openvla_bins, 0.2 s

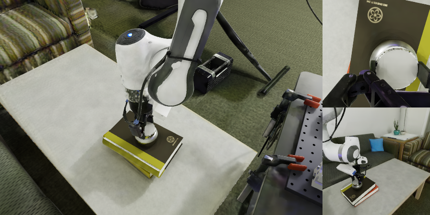R -50 74 772, 6 69 72, -39 68 -62, 64. Camera 771, 0 -67 -75

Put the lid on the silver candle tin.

128 121 121 128 128 128 254
